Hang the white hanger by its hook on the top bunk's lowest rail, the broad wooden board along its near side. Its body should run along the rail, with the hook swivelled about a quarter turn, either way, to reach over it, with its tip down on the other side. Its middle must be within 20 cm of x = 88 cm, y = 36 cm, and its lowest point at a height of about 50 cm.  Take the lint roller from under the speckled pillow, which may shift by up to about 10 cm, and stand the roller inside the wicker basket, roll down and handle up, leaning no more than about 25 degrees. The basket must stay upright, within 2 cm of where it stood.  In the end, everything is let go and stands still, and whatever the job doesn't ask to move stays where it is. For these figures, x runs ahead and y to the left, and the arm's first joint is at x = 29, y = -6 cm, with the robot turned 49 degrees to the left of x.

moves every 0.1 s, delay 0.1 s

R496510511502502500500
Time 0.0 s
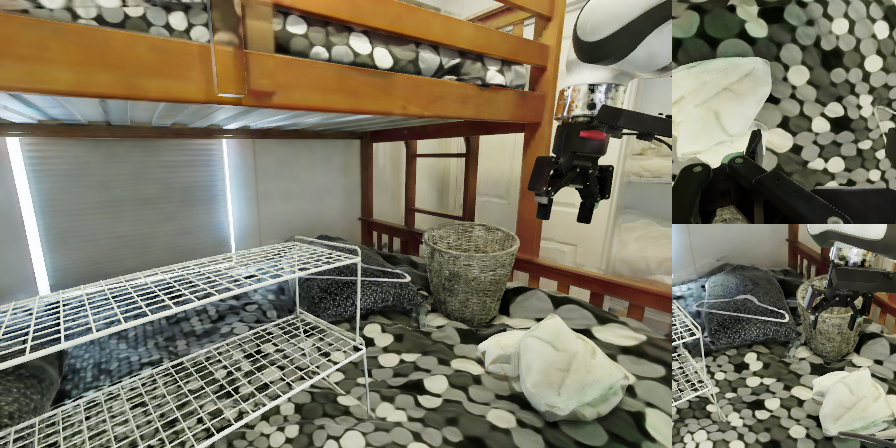C511 R595530388488599494404486475089e636465277

R492520522504503499500
R489529531506505499500
R491525525505505498500
R490526527505505498492
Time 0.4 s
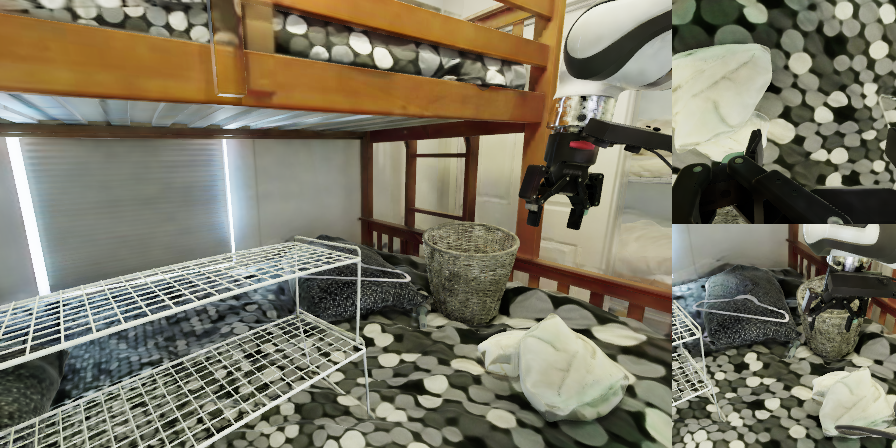C511 R593537395487599498403487477089e634464280

R489525530506506498492
R488528534507507498494
R491522526506505498500
R492524527506505497500
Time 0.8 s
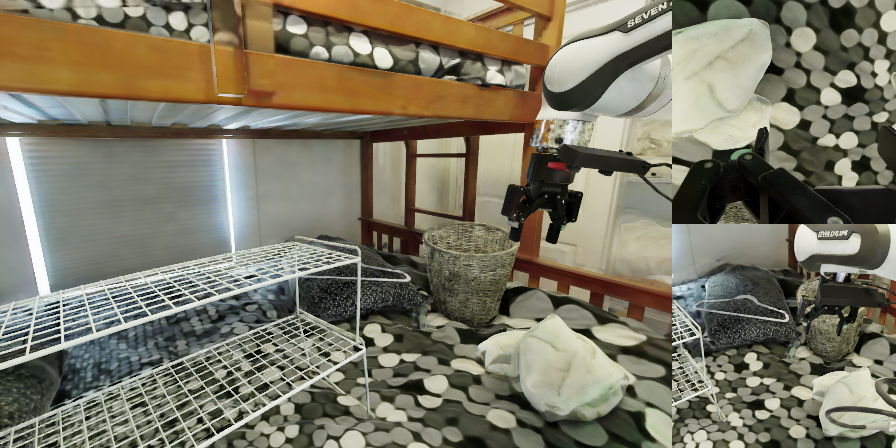C511 R590544403488599504402489482080e632462286

R491525530507506497500
R490528534508507497500
R493522526506505497500
R494524528506505497492
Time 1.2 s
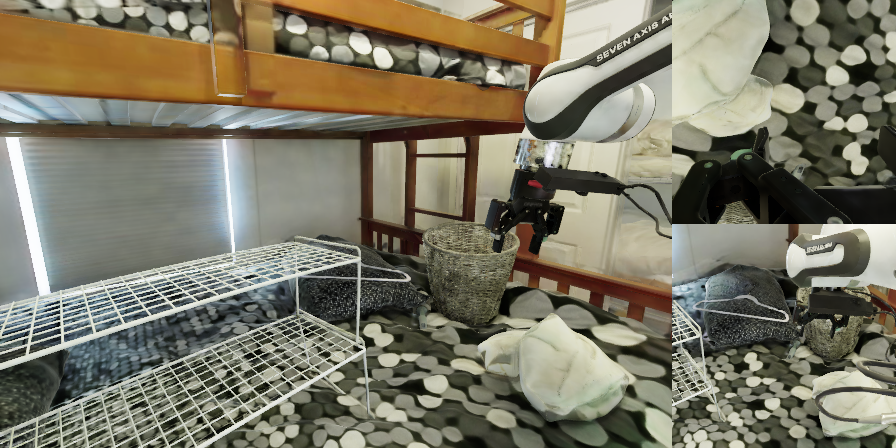C511 R586552411489599510401491486080e628461292

R493525531507506497492
R492529535508507496494
R494523527506505497500
R494525528505505497500
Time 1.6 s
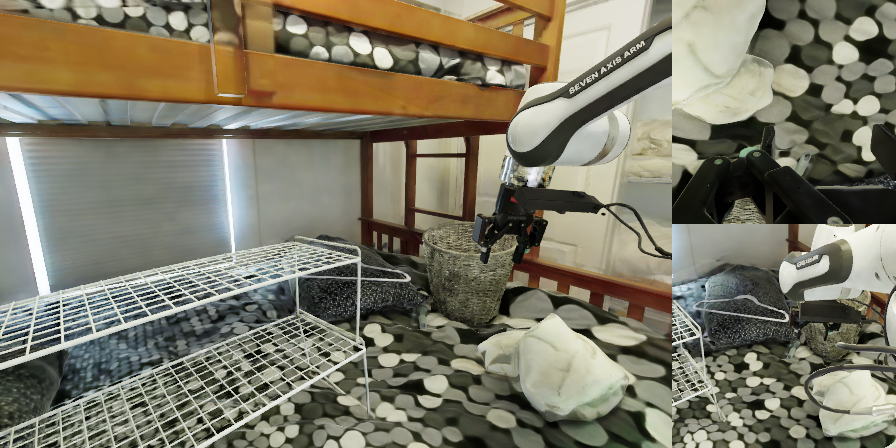C511 R583559419491598516401493490072e625460299

R494525532506506497500
R493527537508507497500
R494521530506505497500
R493522532506505497491
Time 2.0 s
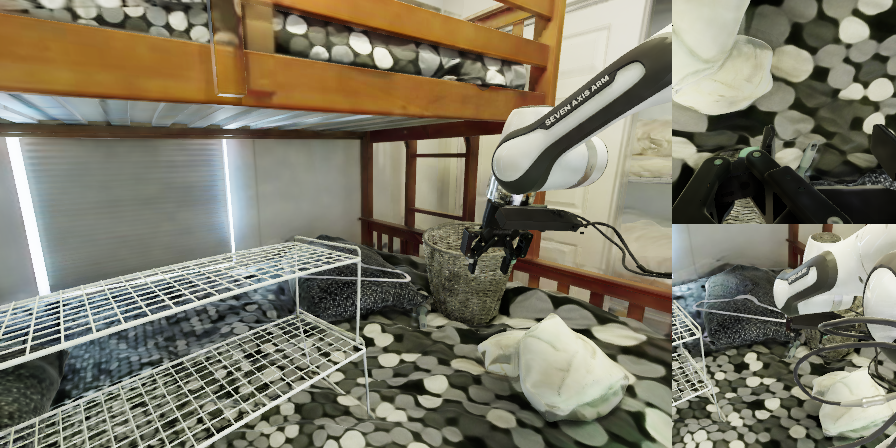C511 R581568426494597522400495494072e620460307

R492523536507506497491
R491525541508507497494
R493520534506505498500
R492522535506505498500
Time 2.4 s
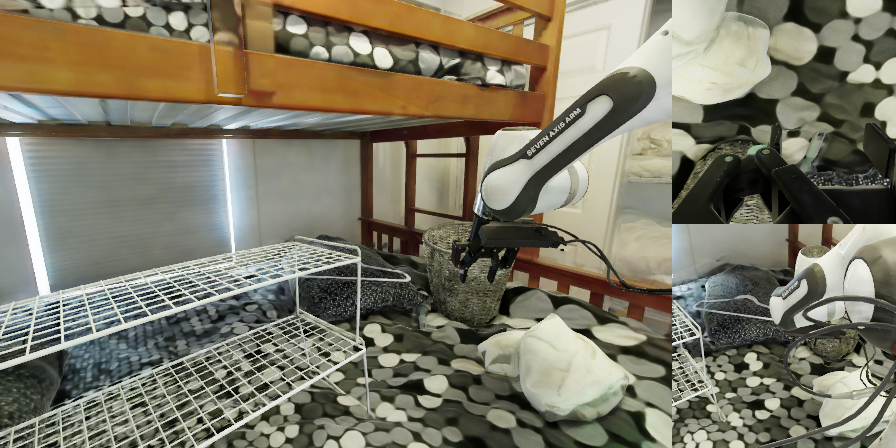C511 R578575434497596528400497499063e616461316

R491523538507505498500
R489526542508506498500
R491521534506505499500
R490523536506505499492
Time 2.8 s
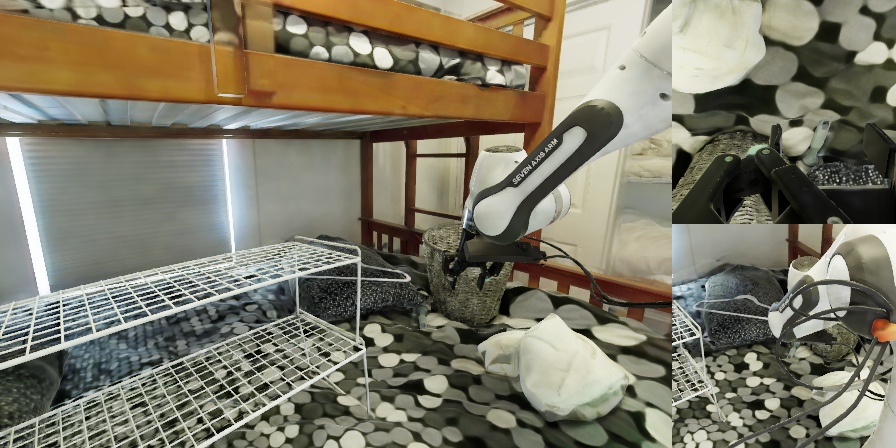C511 R576582442500594533400498504063e612464325

R489524539506506499492
R488526543508506498494
R491521536506505499500
R490523537506505499500
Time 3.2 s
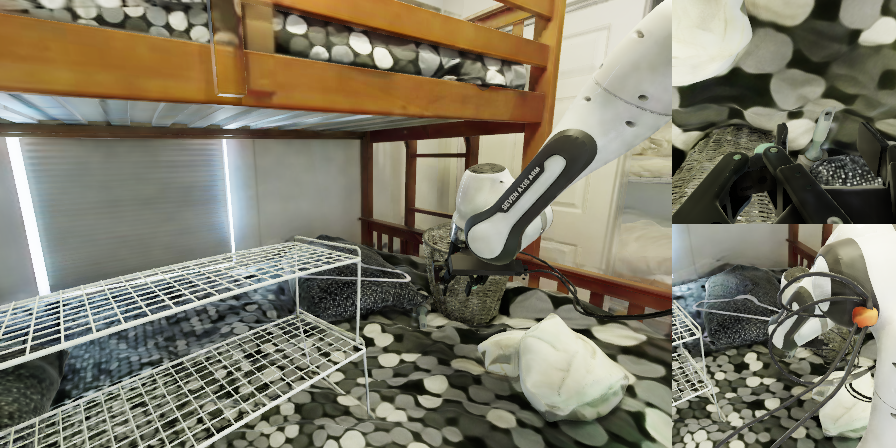C511 R573590450503592538400499509055e608468334

R489524539507505498500
R487526543509506498500
R489521535507504498500
R488523537507504499492
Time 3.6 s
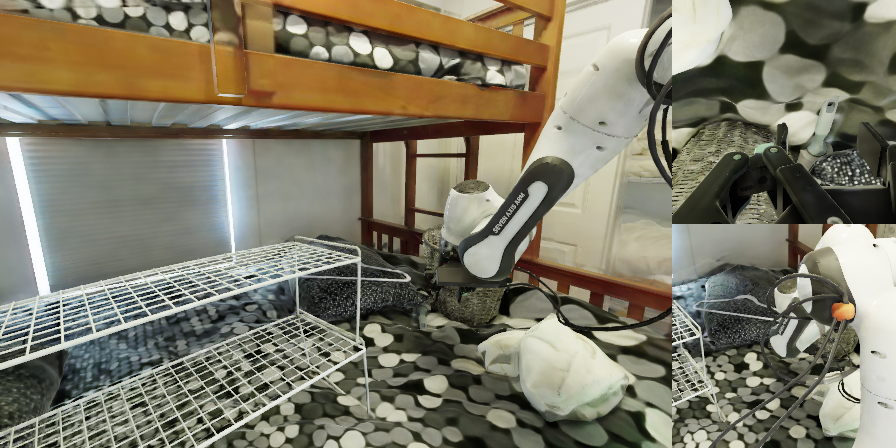C511 R570597458506590543401500514055e602474343

R488524540508505498492
R488525542508505498494
R489521536507504498500
R489519534507503499500
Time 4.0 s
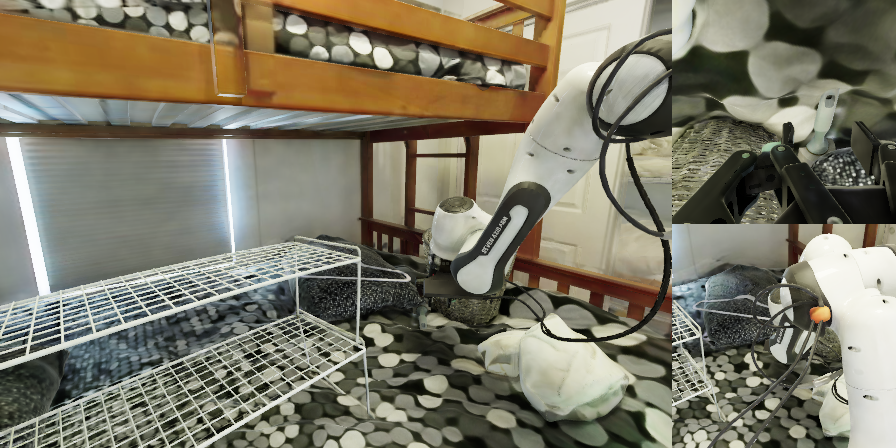C511 R568605466509588547402500519047e595481349

R490515531507503499500
R492512529506503499500
R493510526506502499500
R493508524505501499500
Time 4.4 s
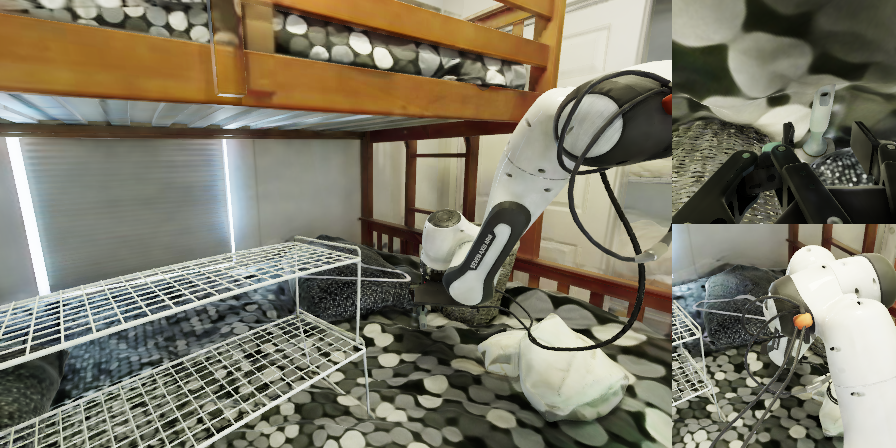C511 R565610471511586550402500522046e590487354

R495507521505501499500
R495505519504501499500
R495504517504501499500
R495504516504501499500
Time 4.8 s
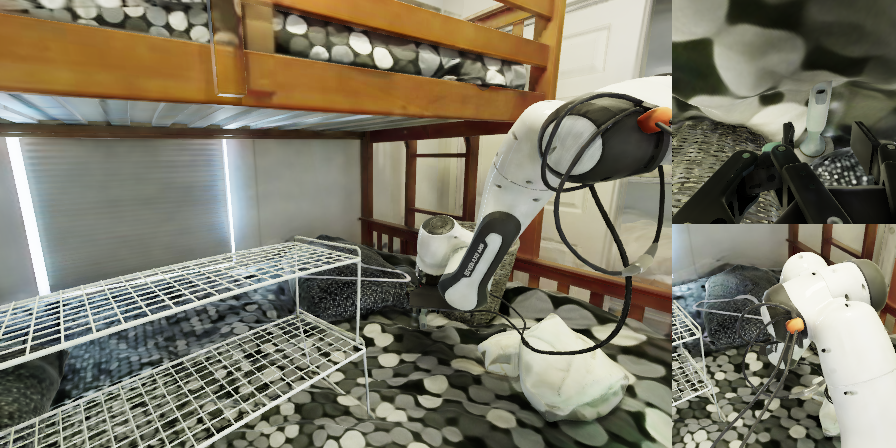C511 R564613475512585551403500523046e587491356

R496504516504501499500
R497502514504501499500
R497500512503500499500
R498498510503500499500
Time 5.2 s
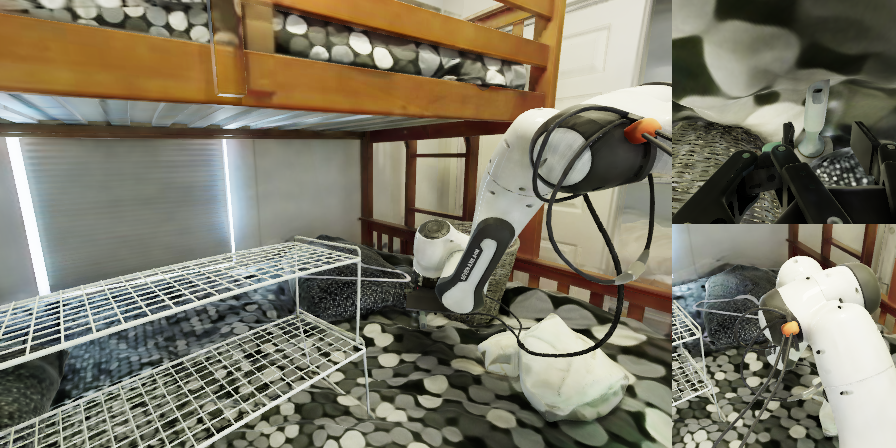C511 R564614477513584552403500524046e586493357

R498497508
R499497507
R499497507
R499498506
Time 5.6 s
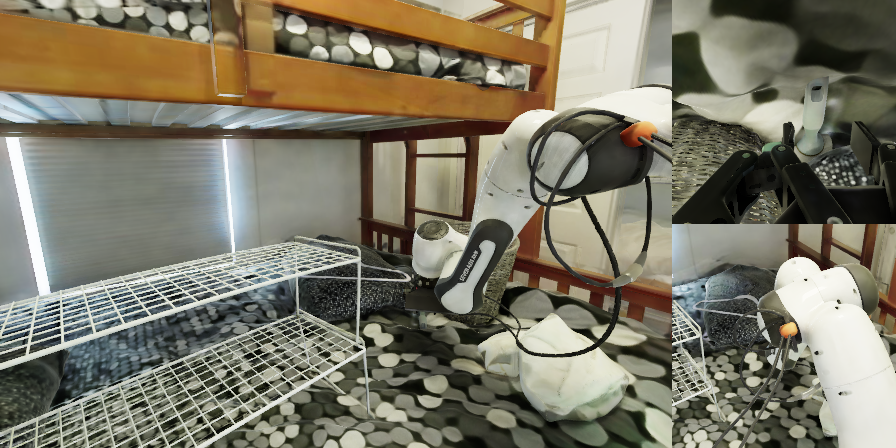C511 R564614478514584553403501524046e585494357

R499499504
R499500503
hold
hold
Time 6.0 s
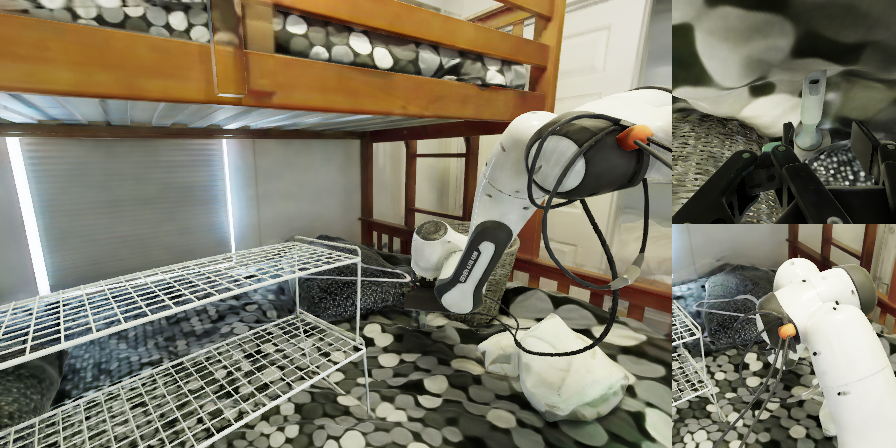C511 R563614479514583554403501524046e584495357

hold
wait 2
R501513503504499500500
R501526508508497499500
R501538510510497498500
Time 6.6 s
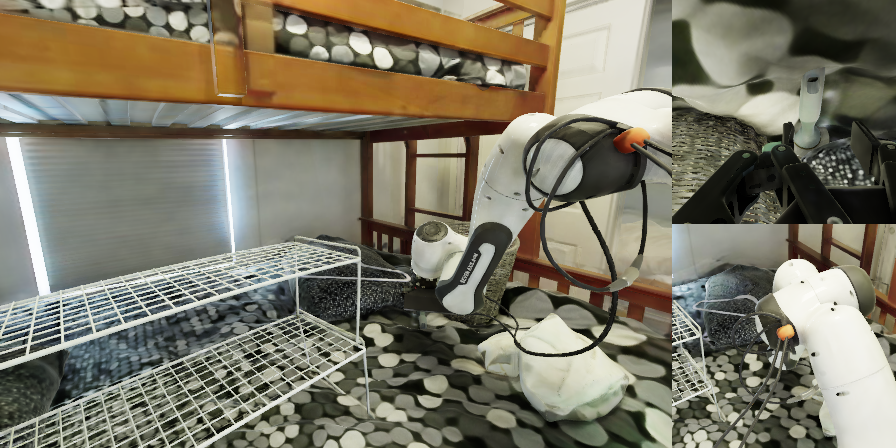C511 R563615480513581557403499523046e581498357

R500544510510497497500
R498537510509497497500
R497528515506498498500
R499520517504499499500
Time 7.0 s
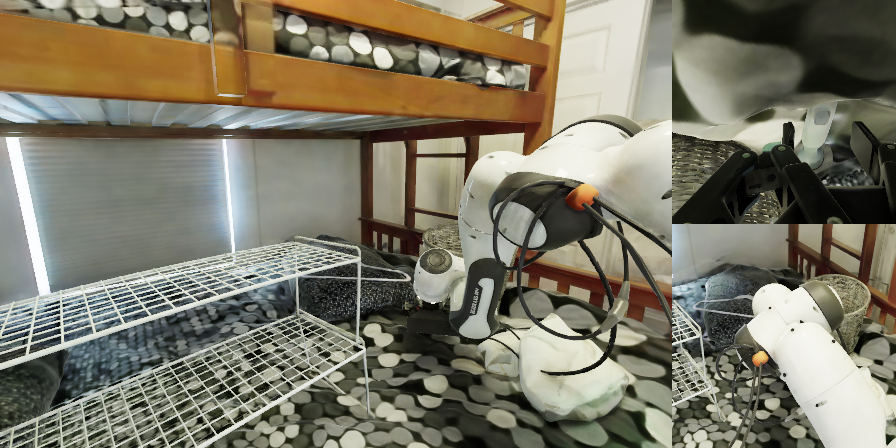C511 R564627481513576564402500520046e572509357

R501513519
R504509518
R505509515
R505510513
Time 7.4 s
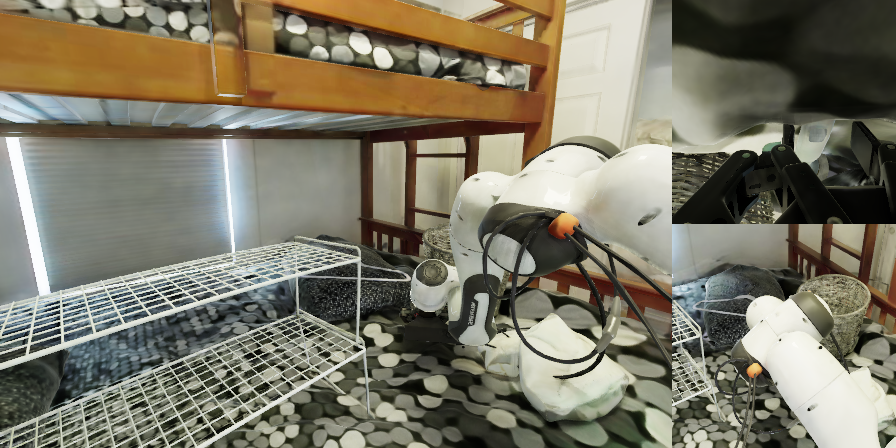C511 R563630485514574566402502519046e569515358

R504510512
R503511511
R502511510
R501509508499502503460
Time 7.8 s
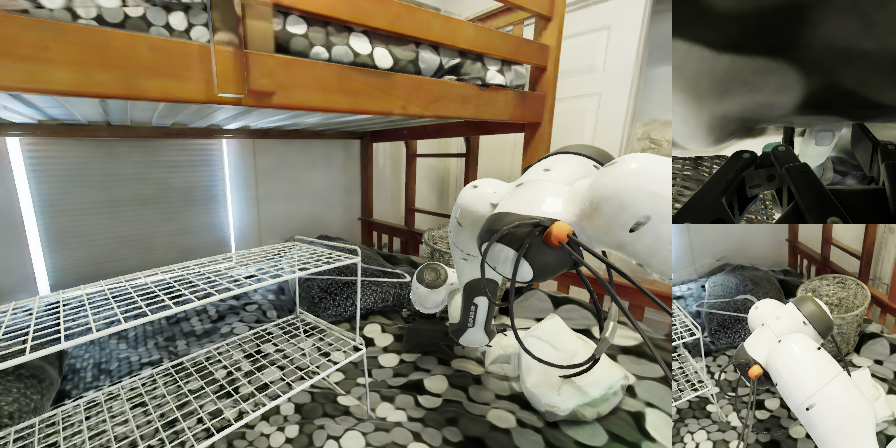C511 R564632487514573566402502519046e570518360

R501507506499502503460
R501504504499502503460
R501503503499502503467
R501503503499502503477
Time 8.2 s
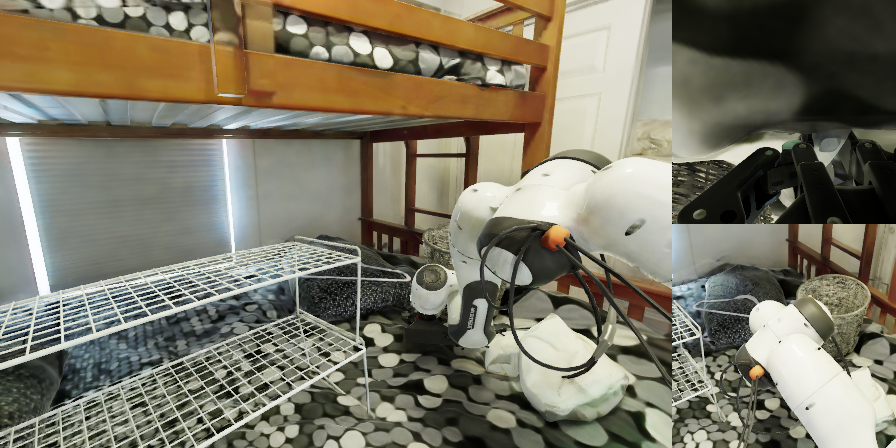C511 R564633488514573566402502518023e570519361

R501503503499502503478
R502503502499501502478
R502503501
R502503500
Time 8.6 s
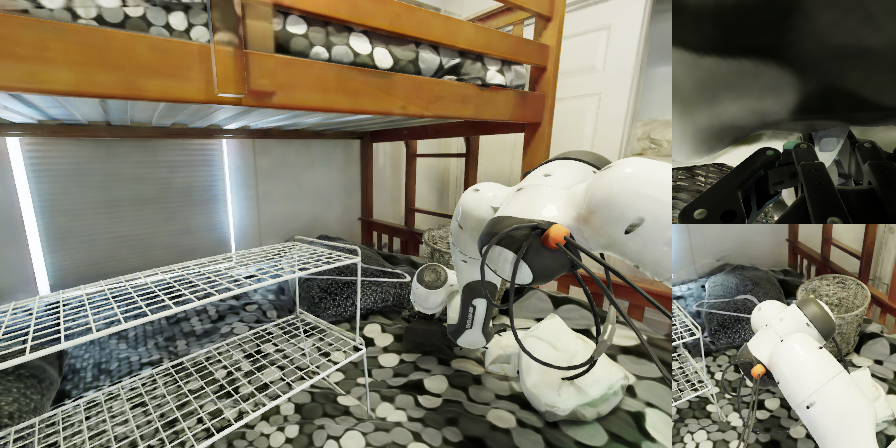C511 R564633489513574566402499520022e571519362

R501502499
R501502498
R501501498
R501501498
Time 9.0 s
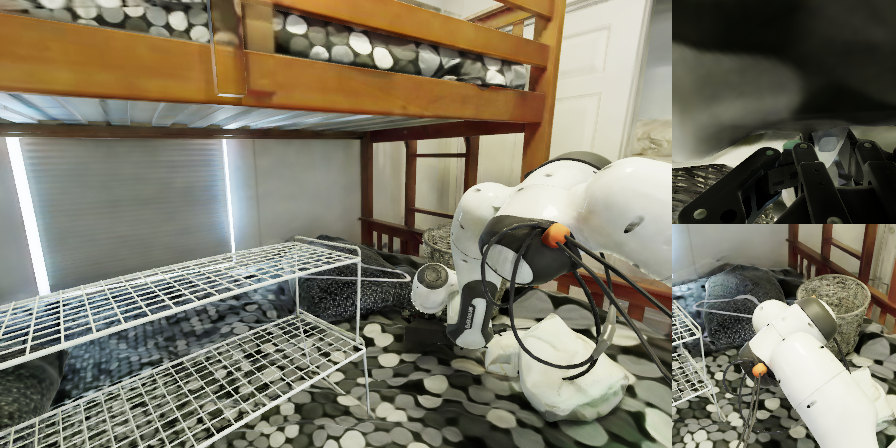C511 R564633489513574566402500520022e572519362

R500501497
R500501497
R500501497
R500501497
R500501497
R500501497
R500501498
R500501498
R500501498
R500501498
R500501498
R500501498
R500491496494501501490
R500481495488501502490
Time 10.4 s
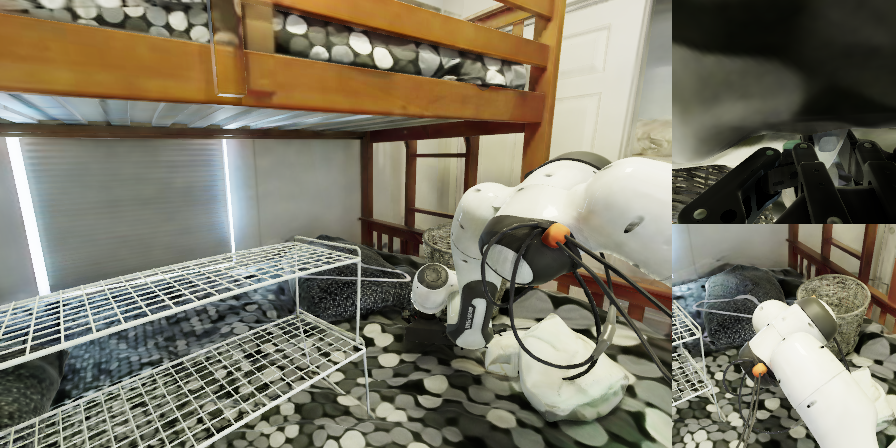C511 R564634489513575565402500520022e574517363

R499471487485500503490
R499460482485500504490
R500453467485499503490
R502450452483499503490
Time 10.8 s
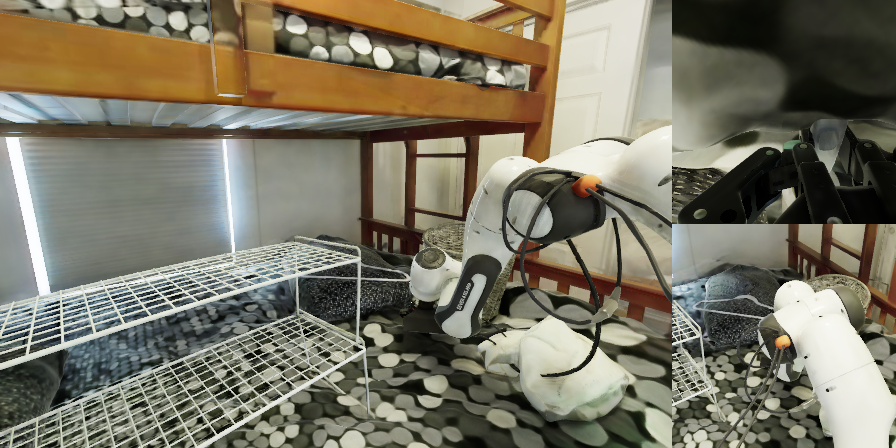C511 R562629484509585552402499519022e586506365

R504450441484499502490
R507448436485499502490
R512451441490499500490
R515456446494499500490
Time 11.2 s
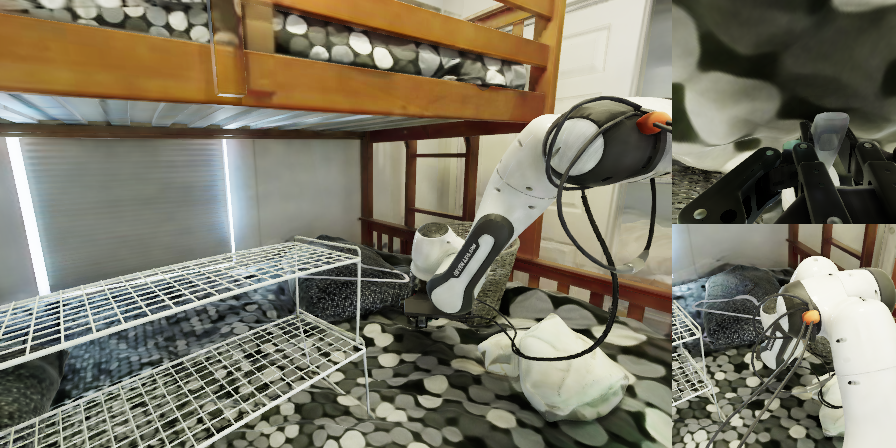C511 R558619466505593537401499516022e595491359

R517462453497500499490
R519462454499495497490
R520460454500490494490
R521459460502485491490
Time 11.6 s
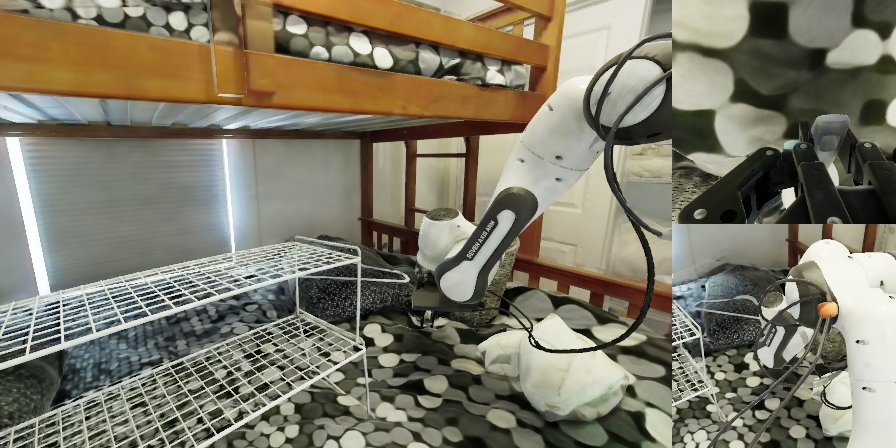C511 R558611452504594534400501508022e599480350

R521458467503482489490
R522458474504480488490
R522459478504479488490
R522457484504479488490
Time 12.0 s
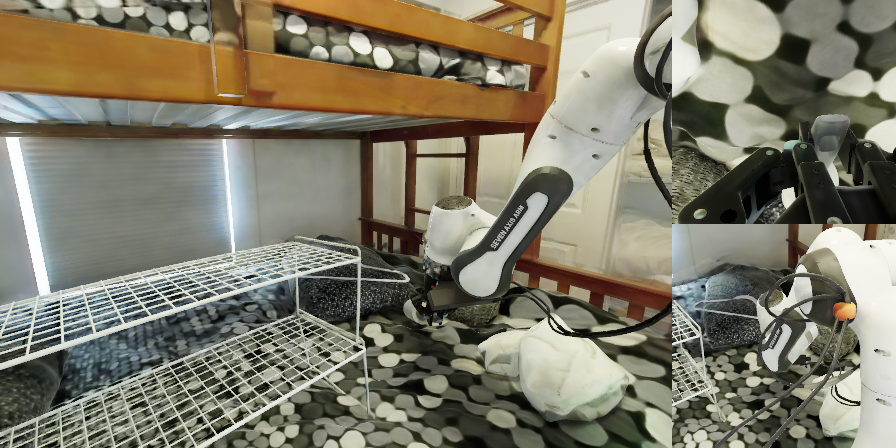C511 R560602441504593536402510485022e603472340

R523456488504478487490
R524453493504478487490
R525451497505478487490
R526450502505479488490
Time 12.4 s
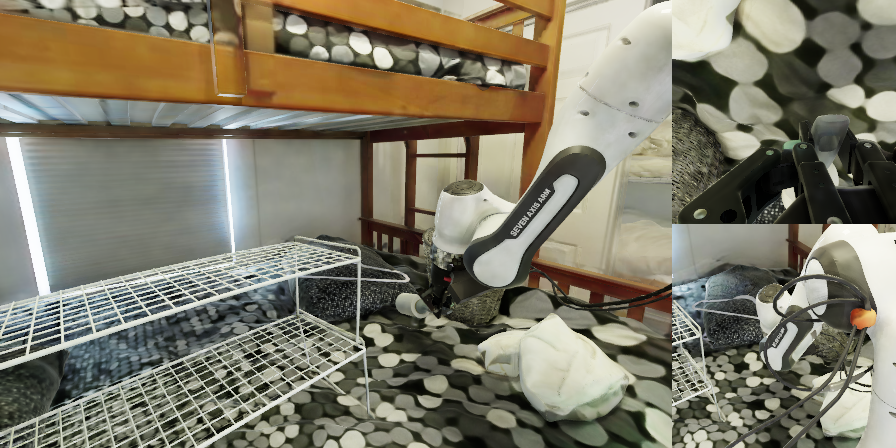C511 R562592436505592539411522460022e607467330

R527449505504479488490
R526449506504479488490
R525449506504479489490
R523449505503480490490
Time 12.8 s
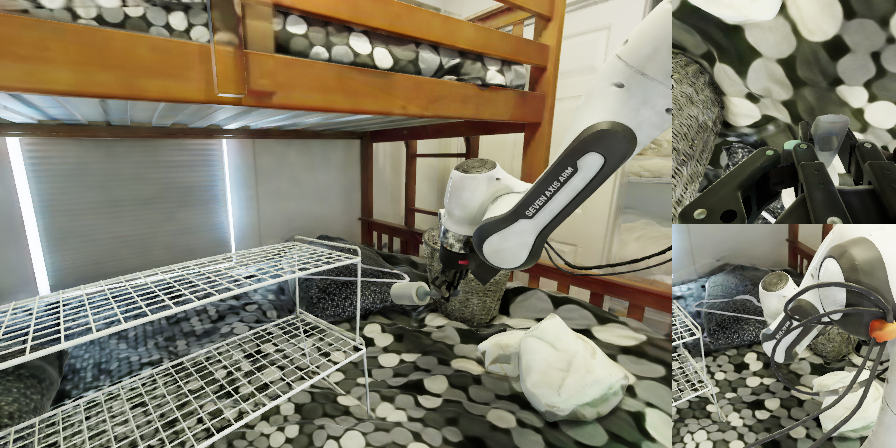C511 R566581436506590543428533439022e611463322

R523450505503480490490
R524450505503480490490
R524450506503480489490
R525451506503480489490
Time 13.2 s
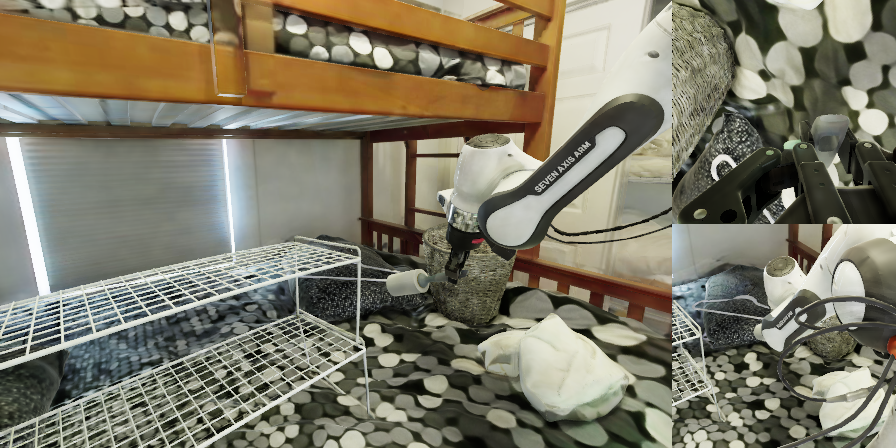C511 R569569436505589545450542424022e615461314

R525452507503480489490
R524453507503480490490
R522454507503481490490
R521455507503481489490
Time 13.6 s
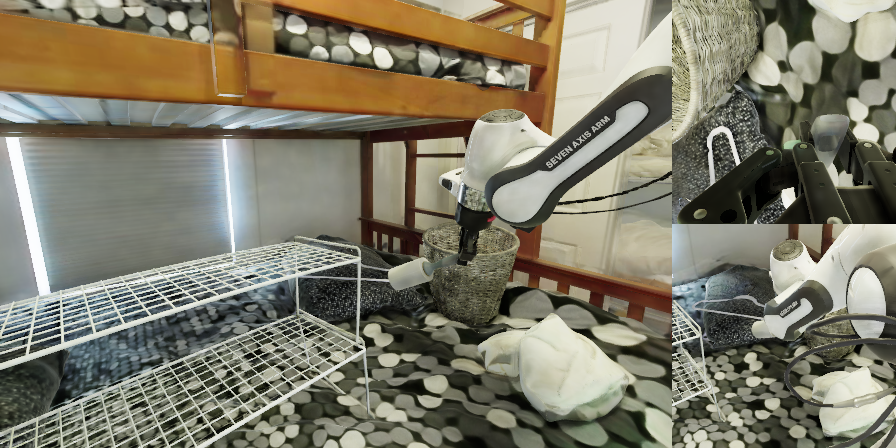C511 R573558437505587548477548415022e618460307

R520456507503481489490
R519456508503481489490
R519456510502481489490
R519456511502481489490
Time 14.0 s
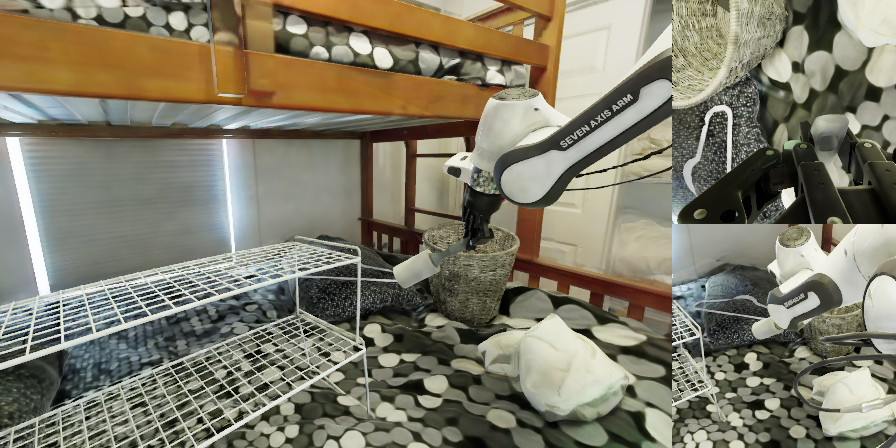C511 R576549437505586551505551414022e622460302

R519456513503481489490
R518457514503482489490
R518458513503482489490
R519459514503482488490
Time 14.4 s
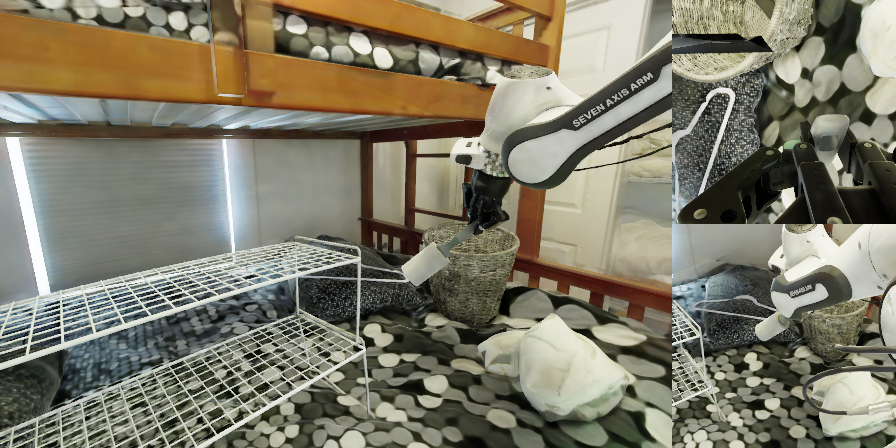C511 R579540437504585553533549419022e625460299

R519459514503482488490
R520460515503482488490
R520460515504482488490
R520460515504482488490
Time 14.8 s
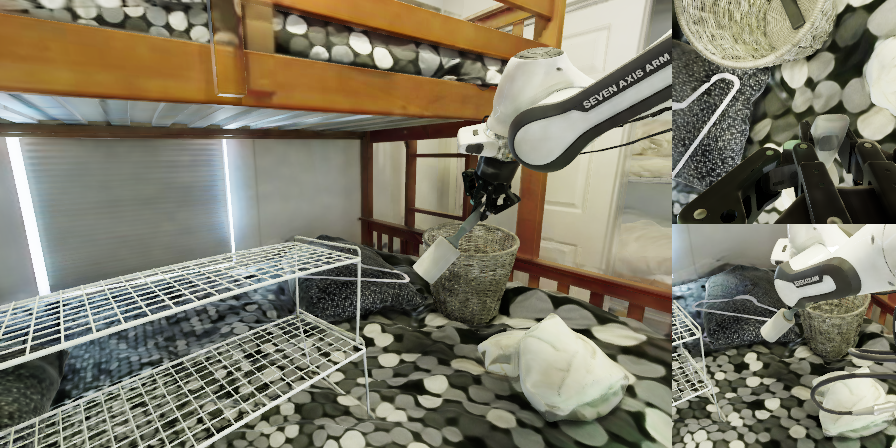C511 R581532439503583555558544431022e628460296

R521460515504482487490
R522460515504482487490
R522460515504482486490
R523460515505482486490
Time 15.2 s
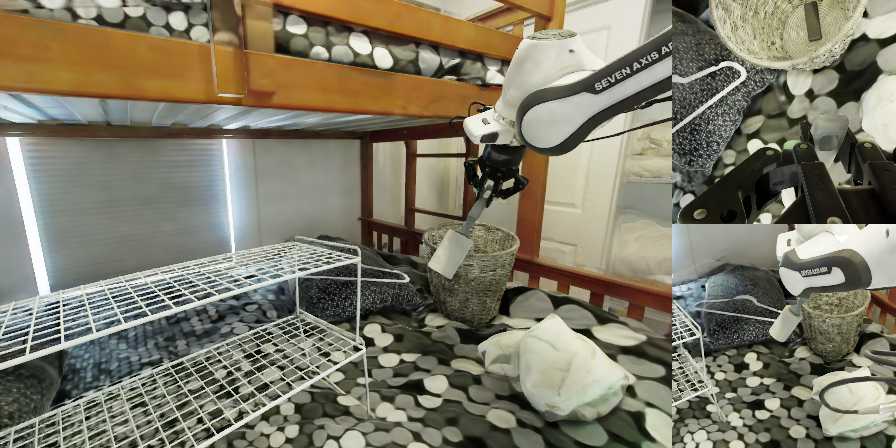C511 R584525440501582557578535449022e631461295

R523460515505482486490
R524460515505482487490
R524460515504482487490
R525459516504482486490
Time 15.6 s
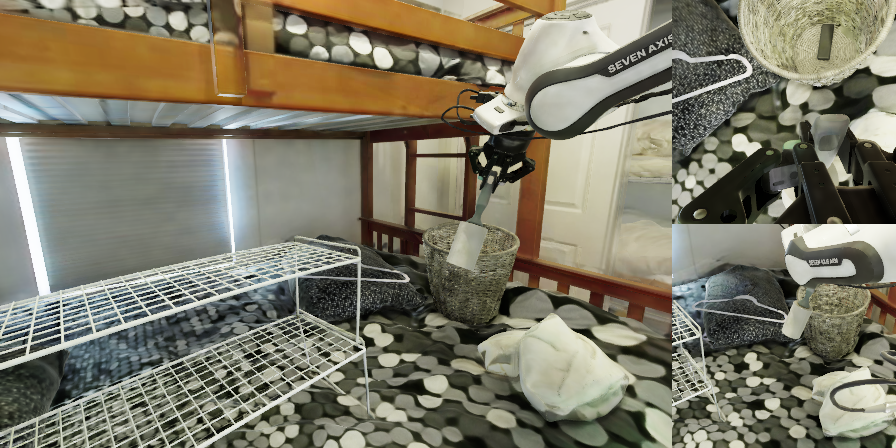C511 R586517441499580560593524470022e634461293

R525459516504483486490
R522467514503489491490
R519476513503496495490
R516483511
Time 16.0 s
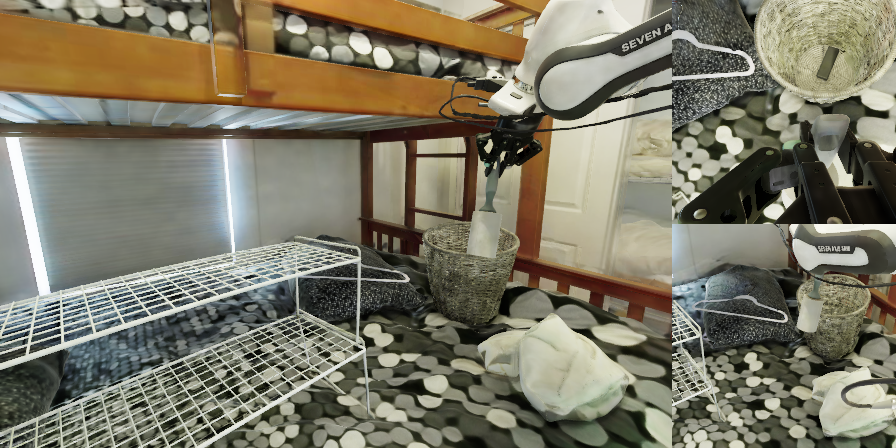C511 R589510442497579561599513489022e637462293

R515487511502504500490
R515488511502505501490
R516488511502505501490
R514489510501505501490
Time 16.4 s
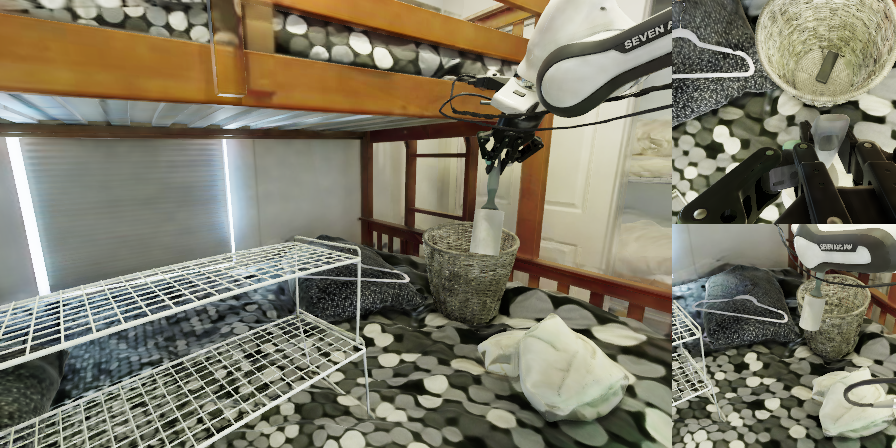C511 R590508443497578562599512489022e638462293

R508492507501504501490
R502495504500503501490
R499499502
R498501501
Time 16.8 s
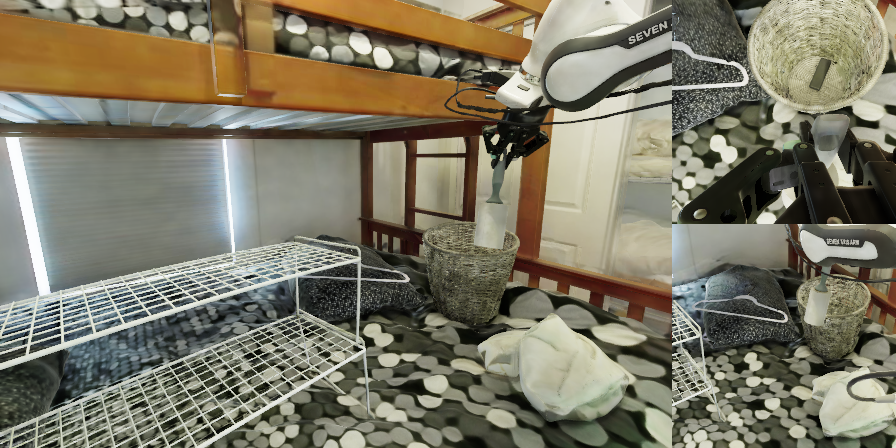C511 R593506445499578563598513486022e638462294

R499502502
R500502502
R500501502
hold
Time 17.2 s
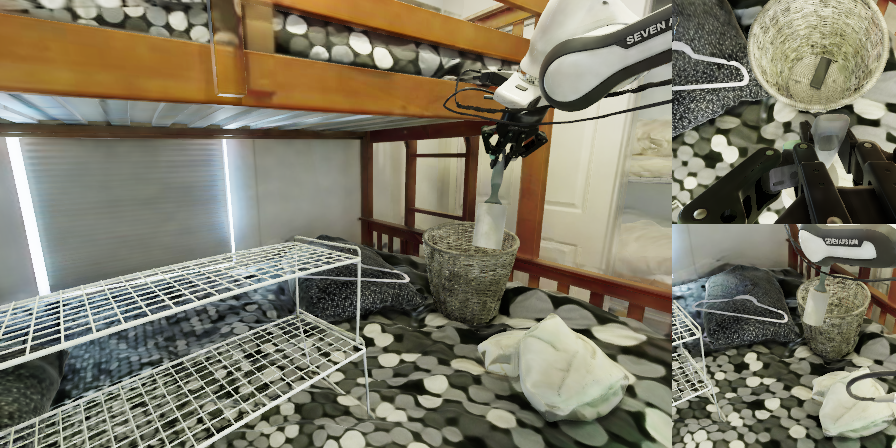C511 R592506445499578562598513486022e638462294

hold
hold
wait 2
R507503513505500500490
R514506526510501500490
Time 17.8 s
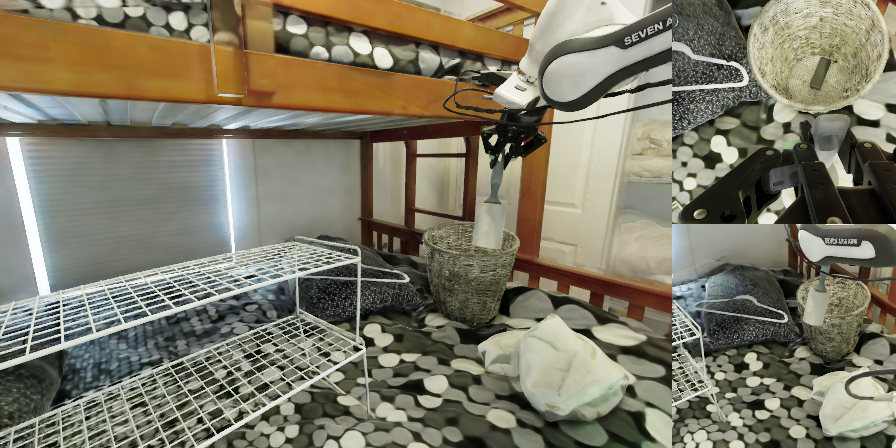C511 R593506446499578563598513485022e637462295

R519508537514501500490
R521513542516501501490
R521515542517501501490
R520515541517501501490
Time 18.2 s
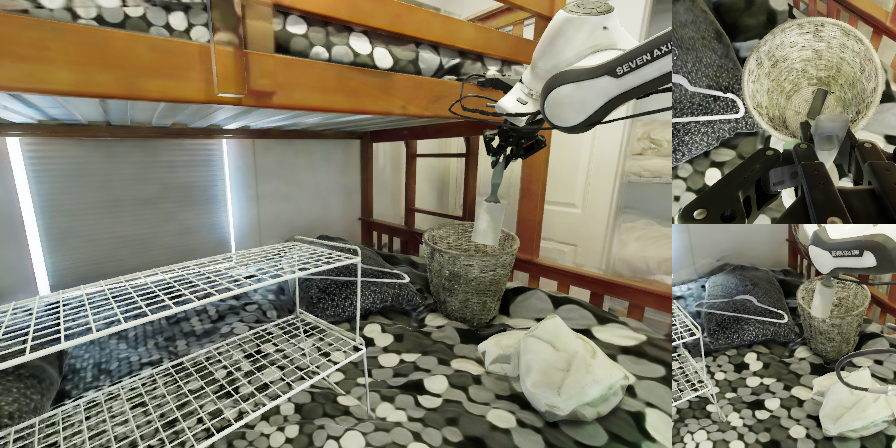C511 R599507458501568573598514486022e634461299

R517516540516500501490
R514518541514499501490
R512519540513499501490
R507522542510499501490
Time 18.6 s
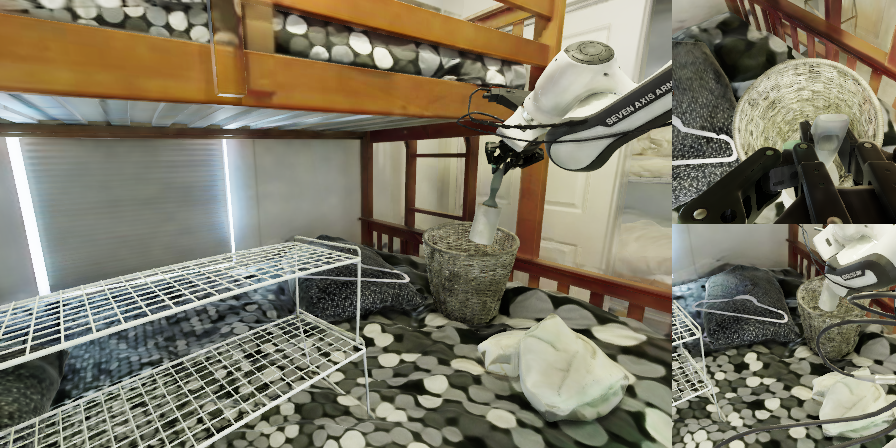C511 R605512469502556583598515487022e628461308

R503524543507499500490
R498524544505498500490
R493526543503498500490
R491528543501497500490
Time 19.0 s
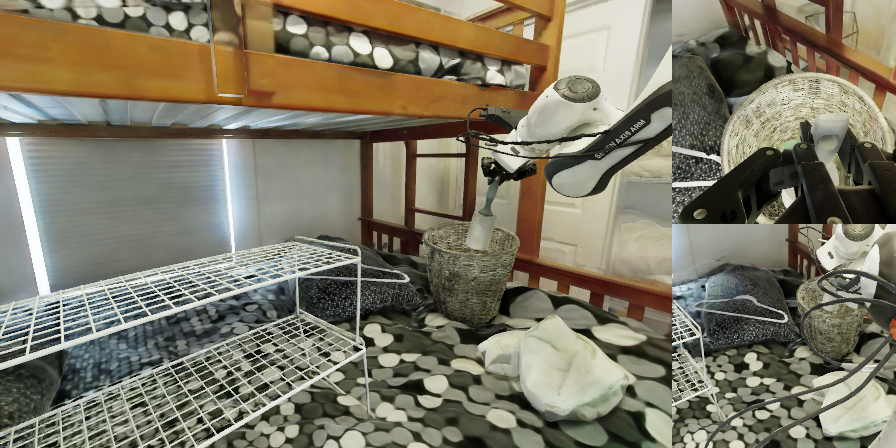C511 R606520480502553585598514488022e622462320

R490529541500497500490
R490530541500496500490
R490531540500496500490
R492530539500496499490
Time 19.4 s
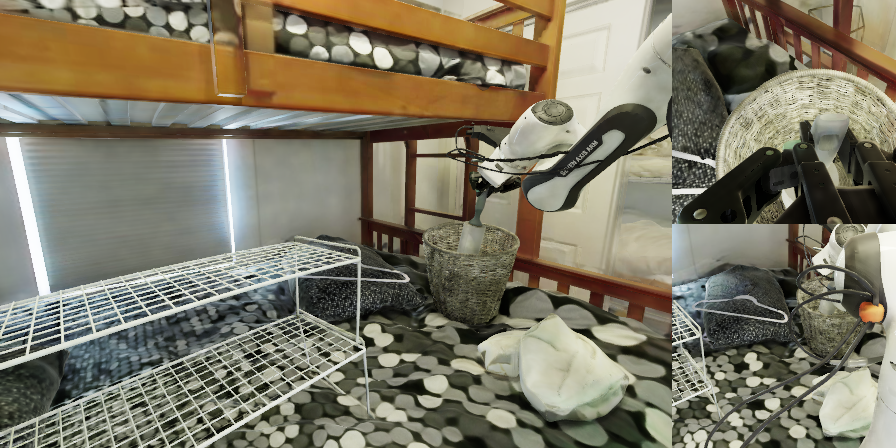C511 R603531491502555583599513489022e616467332

R493531539499496499490
R493531539499496499490
R494530538499496500490
R495533536498496499490
